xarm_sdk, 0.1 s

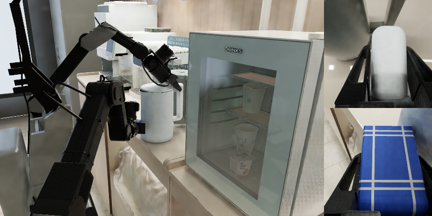R 331 189 71, 46 82 -34, 87 -49 0, 52. L 543 210 206, 71 5 -70, 6 -100 0, 32. Camera -4 -720 494, 43 84 -33, 89 -45 1
right.set_servo_cartesian([330.7, 189.4, 71.4, 179.8, -70.3, 60.9])
right.set_gripper_position(483)
left.set_servo_cartesian([543.1, 209.8, 206.3, 180.0, -45.5, 3.7])
left.set_gripper_position(302)

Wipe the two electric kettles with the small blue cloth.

right.set_servo_cartesian([340.9, 177.0, 25.1, 179.9, -70.7, 58.7])
right.set_gripper_position(100)
left.set_servo_cartesian([530.9, 204.2, 184.0, 180.4, -41.1, 2.4])
left.set_gripper_position(0)
